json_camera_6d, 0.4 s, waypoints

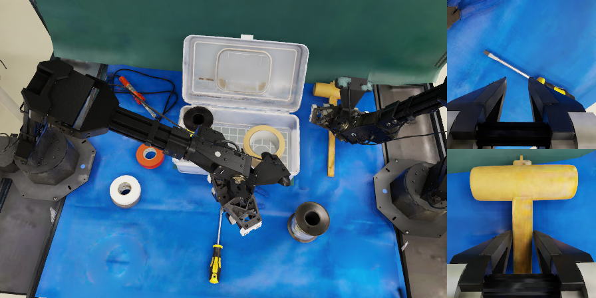R 320 -112 988, 10 -36 93, 99 14 -5, 22. L 15 151 789, -7 56 82, 50 73 -46, 18. Camera 849, 2 -44 -90
{"right": {"position": [0.320, -0.112, 0.988], "rotation": [0.109, -0.922, -0.372, 0.989, 0.137, -0.052], "gripper": 0.022}, "left": {"position": [0.015, 0.151, 0.789], "rotation": [0.862, -0.382, 0.332, 0.502, 0.734, -0.458], "gripper": 0.018}}

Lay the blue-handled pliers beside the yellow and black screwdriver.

{"right": {"position": [0.319, -0.114, 0.988], "rotation": [0.109, -0.922, -0.372, 0.989, 0.137, -0.052], "gripper": 0.002}, "left": {"position": [0.036, 0.131, 0.805], "rotation": [0.979, 0.174, 0.110, -0.112, 0.899, -0.424], "gripper": 0.023}}
